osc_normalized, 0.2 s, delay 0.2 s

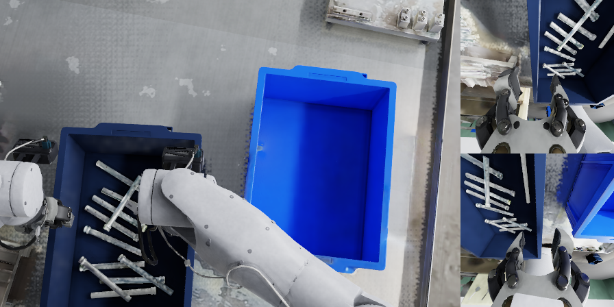R 396 76 158, -5 -1 -100, 15 -99 0, 57. L 362 321 158, -5 -1 -100, 15 -99 0, 57. Camera 304 -16 1200, 22 5 -97, 20 -98 0

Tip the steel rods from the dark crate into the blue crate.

[0.005, 0.006, -0.151, 0.000, 0.000, 0.000, 0.08, -0.001, -0.012, -0.157, -0.003, 0.003, 0.002, 0.08]
